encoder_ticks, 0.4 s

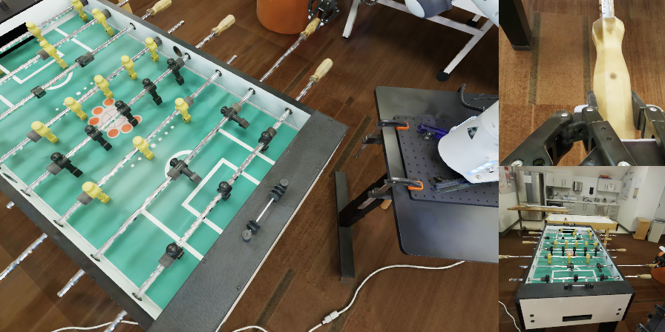R joints -45 76 -43 -53 72 91 31, 415 -583 73, 37 45 -81, 85 -52 10, 35. Camera 601 428 763, 3 -45 -89, -100 -8 0
1541,2913,1562,1441,2866,3083,2398,35

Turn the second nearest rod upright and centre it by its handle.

1631,2754,1616,1072,3054,3243,2015,0
